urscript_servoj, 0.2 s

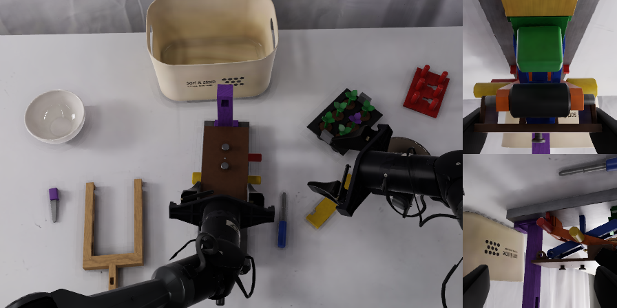R joints -13 98 -58 67 50 71, 386 -179 150, 42 66 -62, -86 52 -4, 84. L joints -60 110 -66 74 40 71, 360 -3 111, 77 -5 -63, 7 100 1, 79. Camera -3 -4 968, 45 -1 -89, -3 -100 0
servoj([-0.2184, 1.7151, -1.0064, 1.1668, 0.8651, 1.2396]) # right
rq_move(39) # right
servoj([-1.0445, 1.9127, -1.1601, 1.2919, 0.6976, 1.2412]) # left
rq_move(53) # left

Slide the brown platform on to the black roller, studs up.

servoj([-1.0413, 1.9195, -1.1652, 1.2822, 0.6972, 1.2431]) # left
rq_move(70) # left
